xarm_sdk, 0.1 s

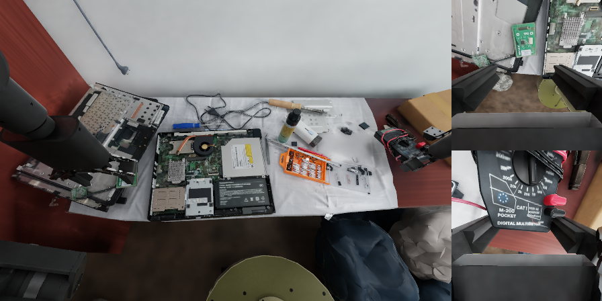R 453 -395 57, 8 -20 -98, 40 -89 22, 74. L 404 423 131, -1 1 -100, 1 -100 -1, 78. Camera 240 184 555, 48 -5 -88, -6 -100 2
right.set_servo_cartesian([453.5, -394.7, 57.2, 167.5, 0.3, 24.2])
right.set_gripper_position(808)
left.set_servo_cartesian([404.1, 422.7, 131.0, -179.6, 0.8, 0.4])
left.set_gripper_position(850)

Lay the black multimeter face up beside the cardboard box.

right.set_servo_cartesian([435.9, -412.2, 58.2, 166.1, 0.7, 13.6])
right.set_gripper_position(607)
left.set_servo_cartesian([404.2, 422.5, 131.0, -179.7, 0.7, 0.4])
